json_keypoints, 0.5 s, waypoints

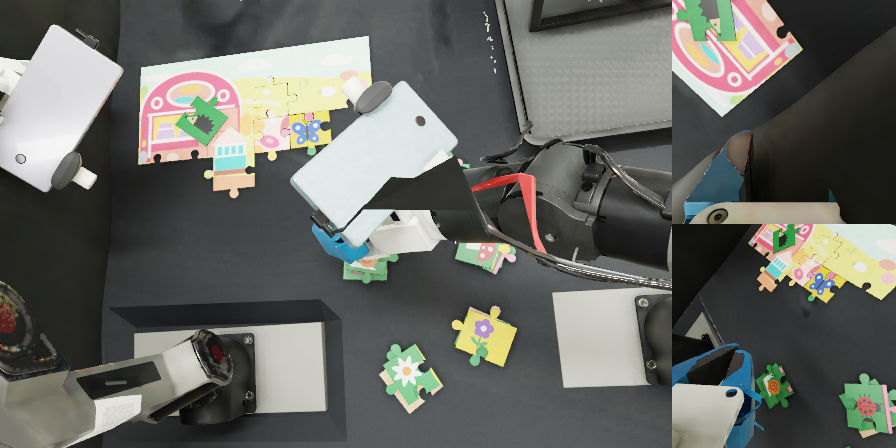R 141 90 93, 21 65 -73, 65 -66 -39, 0. L 335 406 74, 24 4 -97, -73 67 -15, 55. Camera 1 0 703, 23 14 -96, -9 -98 -16
{"right": {"points": [115.5, 12.1, 180.9, 134.8, 96.1, 96.8, 147.7, 83.0, 89.1]}, "left": {"points": [305.6, 401.3, 190.7, 307.6, 431.3, 68.6, 362.2, 381.2, 80.2]}}

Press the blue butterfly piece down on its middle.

{"right": {"points": [208.7, 74.5, 195.2, 227.6, 137.7, 94.4, 242.9, 125.2, 91.4]}, "left": {"points": [306.2, 401.2, 190.9, 307.8, 431.0, 68.8, 362.0, 381.5, 80.0]}}
